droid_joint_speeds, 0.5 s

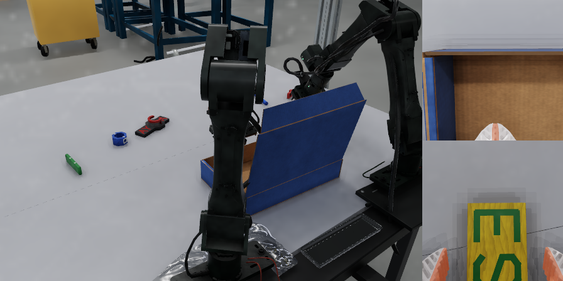R joints -9 114 64 -9 0 0, 448 -373 27, 50 -10 -86, -18 -98 0, 61. L joints -38 93 62 -46 -8 -38, 261 91 91, 25 -1 -97, -5 -100 0, 0. Camera -404 589 625, 71 -48 -51, -56 -83 0

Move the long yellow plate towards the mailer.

[0.00, 0.00, -0.01, 0.00, 0.00, 0.00, 0.32, 0.00, 0.00, 0.00, 0.00, 0.00, 0.00, 1.00]
